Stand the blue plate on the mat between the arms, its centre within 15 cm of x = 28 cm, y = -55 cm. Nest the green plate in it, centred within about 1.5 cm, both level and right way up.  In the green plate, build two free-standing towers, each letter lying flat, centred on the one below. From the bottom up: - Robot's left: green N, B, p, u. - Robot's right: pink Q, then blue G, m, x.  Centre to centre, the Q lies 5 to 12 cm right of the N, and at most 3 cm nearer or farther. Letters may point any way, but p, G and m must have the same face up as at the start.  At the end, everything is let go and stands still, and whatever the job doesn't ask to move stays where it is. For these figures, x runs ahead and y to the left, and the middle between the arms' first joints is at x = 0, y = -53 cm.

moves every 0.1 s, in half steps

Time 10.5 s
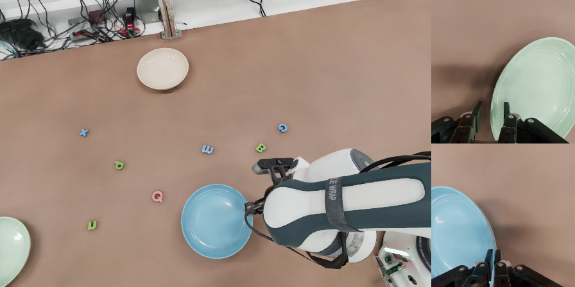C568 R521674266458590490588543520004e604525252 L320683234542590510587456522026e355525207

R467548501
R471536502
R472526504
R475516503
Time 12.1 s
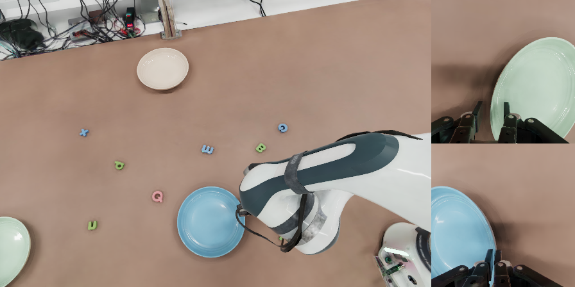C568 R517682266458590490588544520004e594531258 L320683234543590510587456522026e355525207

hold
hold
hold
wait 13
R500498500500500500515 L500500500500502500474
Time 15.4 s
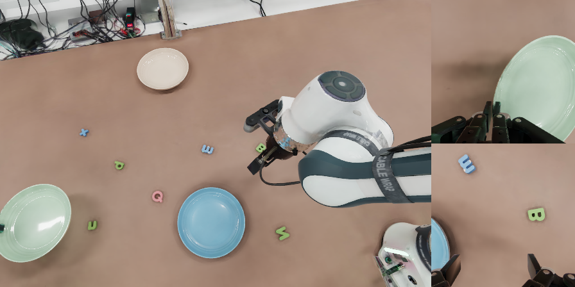C568 R532664303486599498575512565084e614522256 L356667256543590508588456520003e369519187

R521568636510460465500 L667502580504494501497
R513592605504474474500 L674500574
R508602565498486481500 L677500562
R508602539495492487500 L675500551
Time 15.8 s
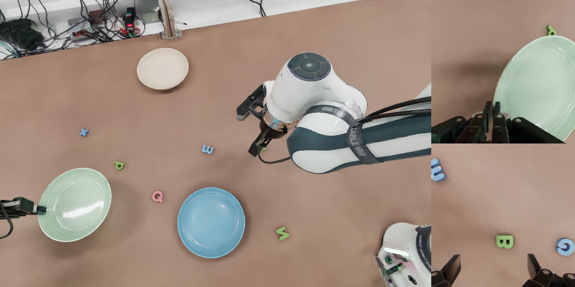C568 R534672318497600501566502575084e608527268 L383666268543590509588456519003e373519189

R505588524496496491500 L676504537
R502574517499498494500 L676506527
R503562513501498494500 L676510510
R506554511501500494500 L676514502
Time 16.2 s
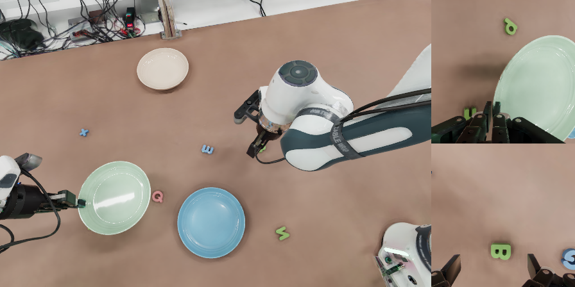C568 R534680320498600499565502576084e604531274 L410665270544589510587455519003e377519190

R507548508501500494500 L676518490
R505544507501502494500 L678518484498496502497
R505540507501502494500 L678520474496496501497
R507538508501502494500 L679520468496494501497
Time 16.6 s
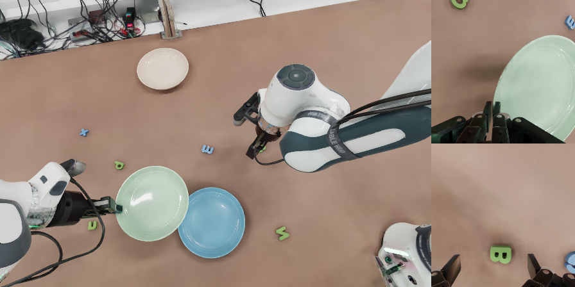C568 R534682320498600499564502576084e603532276 L436664266544589510588455518003e383519192

R507536508501502494500 L677524459498494502497
R507534508501502494500 L676526455498494502497
R507532508501502494500 L658530455498494502497
R507530508501502494500 L641532458495494503497
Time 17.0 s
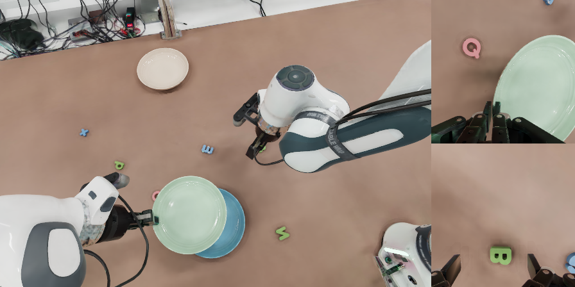C568 R534683320498600500565502576084e603533276 L460664259544589510588455518003e391520195

R507530508501502494500 L603534470495494503497
R505528505 L574532482496492501497
R503520505 L543528491496492501497
R499510504 L525524497498494502497
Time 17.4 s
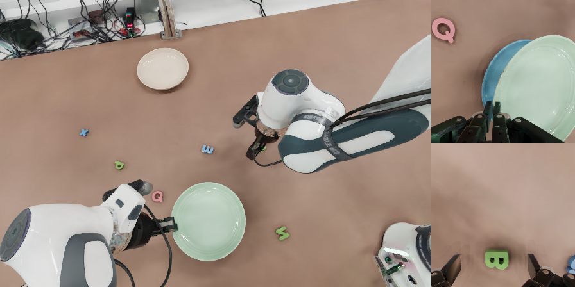C568 R535687321500600500565500576084e601535278 L470666256544590510588455518003e396522199

L515520499498494502497
R500494500 L513516499498494502497
R502492498 L511516496498494502497
R505494497 L511516496498494502497
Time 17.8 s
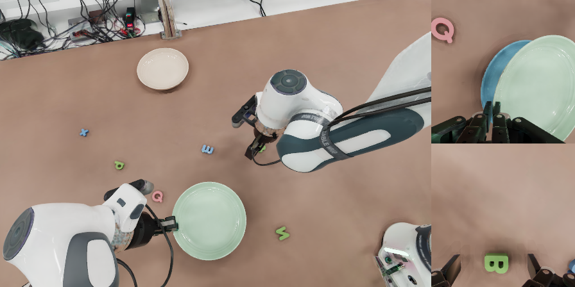C568 R534687321500600500565500576084e600535279 L471667256543590510588456519003e397522200

R505494497 L511516496
R505494497 L509512496
R505494497 L506508499
R505494497
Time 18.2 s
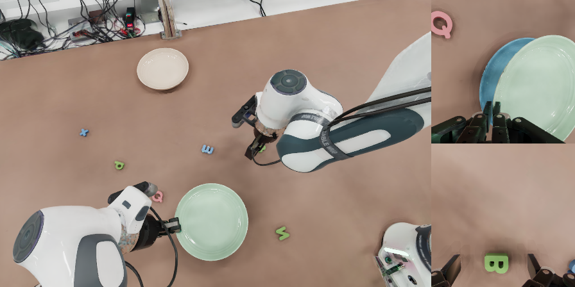C568 R534687321500600500565500576084e600535279 L472669255542590509588457521003e399523202

R505494497
R505494497 L497496503
R505494497 L498496500
R505496497 L498496498
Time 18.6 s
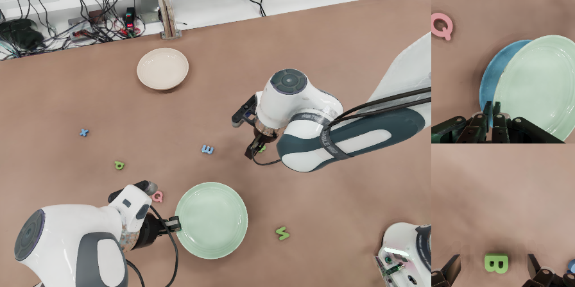C568 R534687321500600500565500576084e601535278 L472669256542590510587457522003e399523202

R505498495 L498496498
R505498495 L498496498
R505500497 L498496498
L498496498
